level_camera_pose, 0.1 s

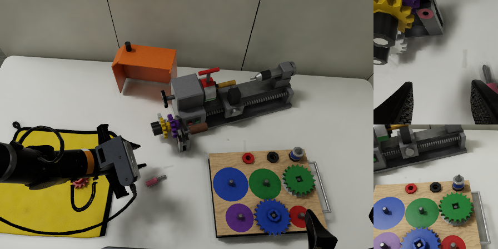R 237 441 96, -8 50 86, 100 7 5, 100. L -115 614 273, 63 67 40, 34 23 -91, 41. Camera 708, 0 86 51, 100 0 0
R559610274492550586600507505100 L471653318563567540534523409041

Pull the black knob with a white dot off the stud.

L472644328565558550526545415042
